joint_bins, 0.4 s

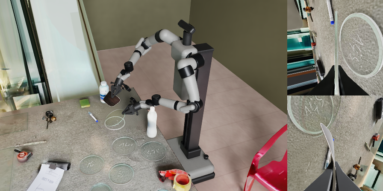R joints -33 54 -52 -118 -37 12 -33, 502 -66 160, 56 43 -70, 58 40 71, 3. L joints 3 37 -50 -120 -74 42 -18, 461 46 81, 89 -16 -42, -42 8 -91, 5. Camera 840 1496 1251, -28 -78 -56, -94 34 0

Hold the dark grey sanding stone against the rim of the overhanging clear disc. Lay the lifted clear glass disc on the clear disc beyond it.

129 123 130 133 125 132 131 0 128 128 128 128 129 127 128 0
